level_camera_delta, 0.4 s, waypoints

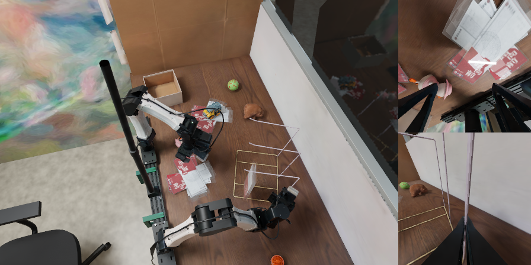R 384 1092 388, 60 16 78, 79 1 -61, 3. L -49 1134 580, -3 100 1, -46 0 -89, 91. Camera 1240, 0 85 52, 100 0 0

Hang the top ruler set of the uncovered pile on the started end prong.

R500500500500500500497 L521518429498559500501
